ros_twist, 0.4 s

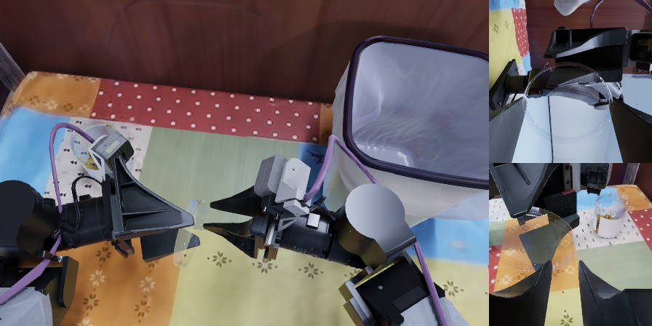R 224 17 213, 31 95 -4, 95 -31 -4, 27. L 207 54 222, 19 -98 0, 1 0 100, 86. Camera 58 -5 719, 43 -3 -90, -4 -100 2

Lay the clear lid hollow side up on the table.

right_twist: {linear: {x: 0.006, y: 0.014, z: -0.001}, angular: {x: 0.00, y: 0.01, z: 0.01}}
right_gripper: {position: 0.026}
left_twist: {linear: {x: 0.000, y: 0.000, z: 0.000}, angular: {x: 0.00, y: 0.00, z: 0.00}}
left_gripper: {position: 0.075}
